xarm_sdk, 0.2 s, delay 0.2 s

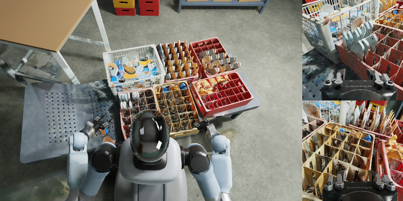R 333 -316 188, 77 27 -57, 44 -88 18, 54. L 316 306 206, 72 -35 -60, -52 -85 -12, 52. Camera -145 -10 1373, 46 1 -89, 2 -100 -1
right.set_servo_cartesian([333.0, -315.6, 188.2, 162.4, -53.1, 40.9])
right.set_gripper_position(443)
left.set_servo_cartesian([316.3, 305.7, 205.7, -168.5, -52.5, -40.5])
left.set_gripper_position(427)

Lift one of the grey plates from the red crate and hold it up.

right.set_servo_cartesian([410.0, -300.3, 200.4, 140.5, -40.0, 78.7])
right.set_gripper_position(79)
left.set_servo_cartesian([337.7, 280.8, 245.6, -157.3, -41.4, -76.5])
left.set_gripper_position(211)
